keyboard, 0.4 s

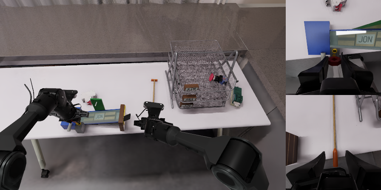R 56 705 341, 5 85 52, 100 -1 -8, 49. L -294 673 337, -1 99 11, 100 1 -4, 30. Camera 773, 1 82 58, 100 -1 0

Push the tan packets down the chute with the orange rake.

L> f3 w1 x30
